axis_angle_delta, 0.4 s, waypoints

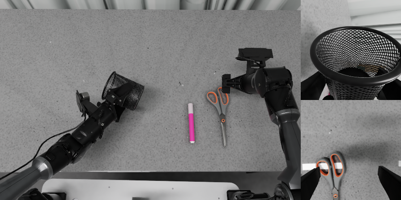R 348 -294 96, 29 0 -96, -2 -100 0, 99. L 308 60 119, 74 -62 -26, 18 -19 97, 84. Camera 53 -1 835, 32 -1 -95, -1 -100 1

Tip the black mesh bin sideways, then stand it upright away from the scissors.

right rotation: -0.42 -0.05 0.91 0.1; gripper: 10.0
left position: -0.4 1.7 -0.9; rotation: -0.67 0.67 0.32 18.7; gripper: 4.2
